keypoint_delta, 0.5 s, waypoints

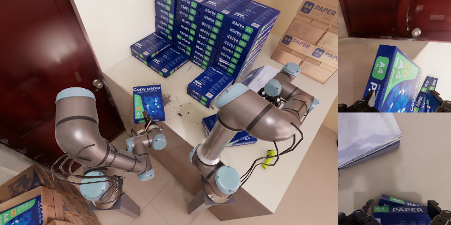R 602 900 658, 0 100 0, 40 0 -92, 88. L -130 986 619, -30 51 81, -33 -85 41, 88. Camera 1082, 1 83 56, 100 -1 0

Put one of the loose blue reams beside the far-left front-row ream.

R500500500 L507586469557442518495463541
